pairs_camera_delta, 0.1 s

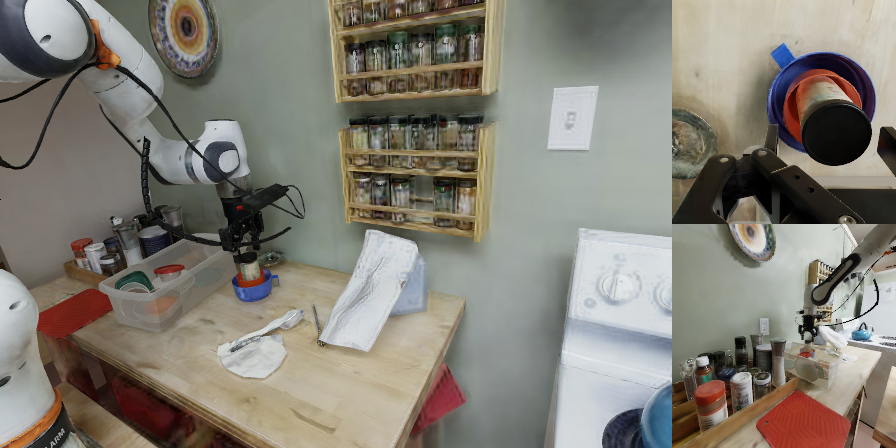R -232 81 994, 9 93 36, -43 37 -83, 74. Camera 524, -8 -93 -35

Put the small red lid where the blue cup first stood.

position x=-16 y=-30 z=-14 rotation rx=-1.7 ry=-0.6 rz=+0.4 grip=+13
